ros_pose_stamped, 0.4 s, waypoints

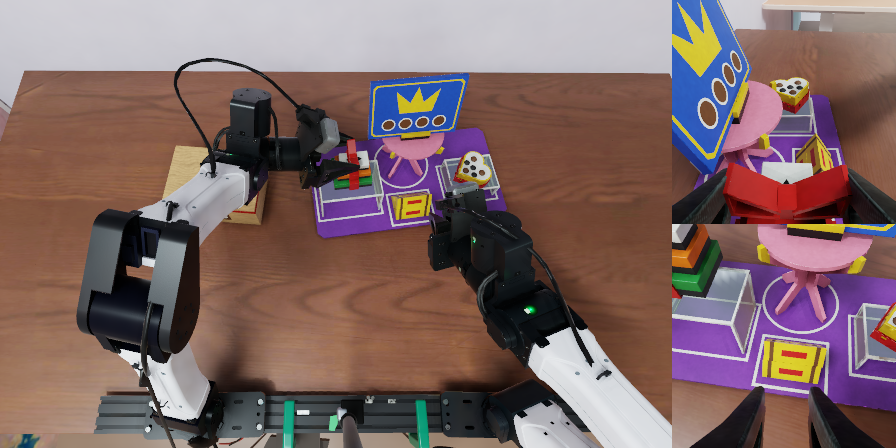R 312 -144 172, 79 21 -58, 26 -97 0, 22. L 424 6 186, 15 -96 -24, -99 -15 -3, 50. Camera 67 36 793, 35 -1 -94, 0 -100 1
right_pose: {position: {x: 0.3124, y: -0.1438, z: 0.1717}, orientation: {x: -0.881, y: -0.118, z: -0.454, w: 0.059}}
right_gripper: {position: 0.0216}
left_pose: {position: {x: 0.4241, y: 0.0064, z: 0.1855}, orientation: {x: 0.591, y: -0.522, z: 0.473, w: 0.394}}
left_gripper: {position: 0.0497}

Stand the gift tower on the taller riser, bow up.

right_gripper: {position: 0.0222}
left_pose: {position: {x: 0.4253, y: 0.0065, z: 0.1662}, orientation: {x: 0.601, y: -0.517, z: 0.460, w: 0.400}}
left_gripper: {position: 0.0081}
